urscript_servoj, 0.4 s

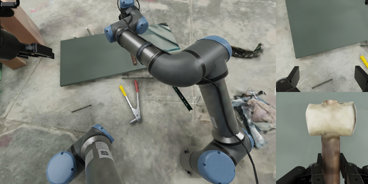R joints -55 -142 -51 -68 87 20, 786 70 93, 16 4 -99, 24 -97 0, 29. L joints -46 -54 -111 -83 71 40, 375 358 410, 47 1 -88, 0 -100 -1, 88. Camera 75 8 754, 41 -1 -91, -1 -100 0
servoj([-0.9587, -2.4781, -0.8886, -1.1861, 1.5190, 0.3456]) # right
rq_move(171) # right
servoj([-0.8061, -0.9355, -1.9451, -1.4572, 1.2450, 0.6906]) # left
rq_move(0) # left

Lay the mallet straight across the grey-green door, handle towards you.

servoj([-0.9587, -2.4981, -0.9024, -1.1577, 1.5207, 0.3422]) # right
rq_move(255) # right
